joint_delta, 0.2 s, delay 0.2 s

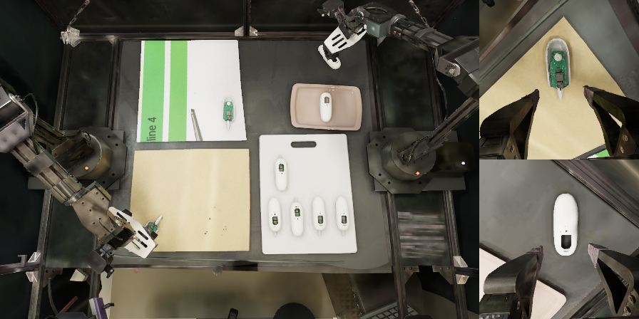R joints -64 10 23 2 48 -10, 344 -286 55, 12 9 -99, 59 -81 0, 56. L joints -51 -6 39 0 57 77, -210 283 71, -1 0 -100, 61 79 -1, 56. Camera -218 16 986, 22 0 -98, 0 -100 0

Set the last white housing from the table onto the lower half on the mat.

R497502488502496502501 L497511497501498495501
